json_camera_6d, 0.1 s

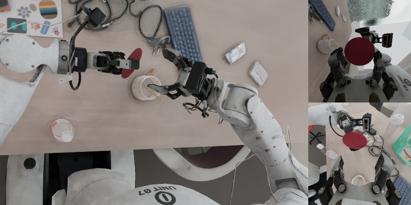R 5 -91 681, -92 -40 -8, 38 -91 16, 97. L -61 -98 659, 90 1 43, 42 14 -89, 85. Camera 877, 42 5 -91
{"right": {"position": [0.005, -0.091, 0.681], "rotation": [0.135, -0.121, -0.983, 0.379, -0.911, 0.164], "gripper": 0.097}, "left": {"position": [-0.061, -0.098, 0.659], "rotation": [0.075, -0.990, -0.123, 0.425, 0.143, -0.894], "gripper": 0.085}}

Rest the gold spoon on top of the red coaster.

{"right": {"position": [0.014, -0.073, 0.707], "rotation": [-0.010, -0.243, -0.970, 0.432, -0.876, 0.215], "gripper": 0.080}, "left": {"position": [-0.081, -0.089, 0.660], "rotation": [0.209, -0.955, -0.210, 0.536, 0.291, -0.792], "gripper": 0.045}}
